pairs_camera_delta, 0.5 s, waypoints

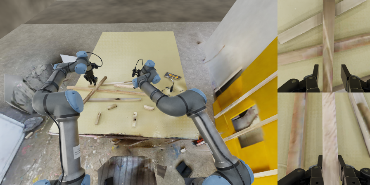R -38 -59 1292, -44 57 69, 13 -72 68, 25. L -424 -80 1238, 4 69 73, 92 25 -29, 38. Camera 951, -3 -65 -76

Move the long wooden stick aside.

R: position x=+0 y=+12 z=+13 rotation rx=-0.1 ry=+0.1 rz=-0.1 grip=-25 | L: rotation rx=+0.1 ry=+0.0 rz=+0.0 grip=+1
